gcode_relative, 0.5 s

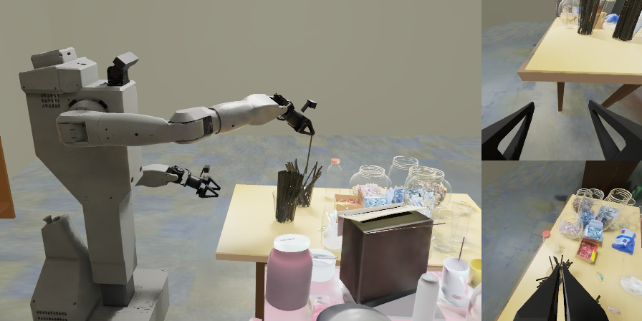R 870 94 343, 70 34 -63, 39 -92 -5, 5. L 446 239 -5, 93 0 -38, 1 -100 2, 89. Base. Camera 732 -1734 881, -8 94 -34, 100 9 0

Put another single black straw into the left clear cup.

T1 G91 G1 X-5.2 Y1.6 Z-59.4 A-0.1 B-0.2 C0.1 S2.4
